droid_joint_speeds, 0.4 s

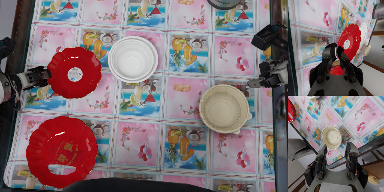R joints -19 -34 26 -72 7 -31 77, 475 -293 168, 5 52 -85, 67 -65 -36, 59. L joints 74 -45 -76 -89 2 13 -52, 472 292 91, 49 -48 -72, 15 -77 62, 2. Camera 186 -11 1020, 25 2 -97, 7 -100 0

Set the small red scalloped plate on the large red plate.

[0.00, 0.00, 0.00, 0.00, 0.00, 0.00, 0.00, 0.50, 0.18, 0.27, -0.02, 0.00, -0.14, -0.75, -0.34, 1.00]
